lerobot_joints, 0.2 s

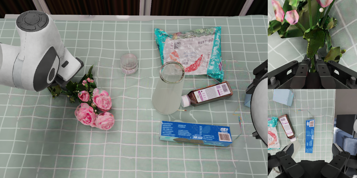R joints 0 -40 -1 -152 1 112 45, 336 -248 305, 0 2 -100, -100 1 0, 85. L joints -3 24 2 -132 9 159 70, 533 251 20, 5 7 -100, -83 56 0, 6. Camera 169 -9 775, 41 2 -91, 4 -100 0
{"right_j1.pos": 0.4, "right_j2.pos": -39.9, "right_j3.pos": -0.8, "right_j4.pos": -152.2, "right_j5.pos": 1.0, "right_j6.pos": 112.3, "right_j7.pos": 44.8, "right_grip.pos": 100, "left_j1.pos": -2.5, "left_j2.pos": 23.9, "left_j3.pos": 2.3, "left_j4.pos": -132.4, "left_j5.pos": 8.6, "left_j6.pos": 158.7, "left_j7.pos": 70.4, "left_grip.pos": 7}

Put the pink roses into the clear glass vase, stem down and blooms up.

{"right_j1.pos": 0.4, "right_j2.pos": -39.9, "right_j3.pos": -0.8, "right_j4.pos": -152.2, "right_j5.pos": 1.0, "right_j6.pos": 112.3, "right_j7.pos": 44.8, "right_grip.pos": 100, "left_j1.pos": -2.2, "left_j2.pos": 21.0, "left_j3.pos": 1.8, "left_j4.pos": -132.7, "left_j5.pos": 8.0, "left_j6.pos": 156.0, "left_j7.pos": 71.0, "left_grip.pos": 0}
